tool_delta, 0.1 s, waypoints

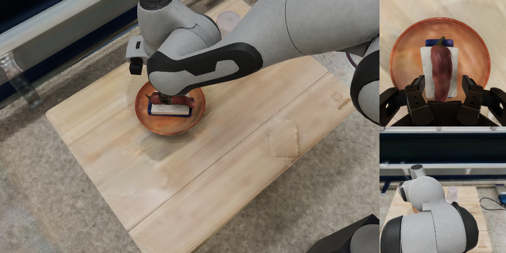R -71 784 525, 0 100 1, 10 -1 100, 59. Camera 890, -1 89 46, 100 2 0

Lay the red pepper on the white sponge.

R492491457501501500526
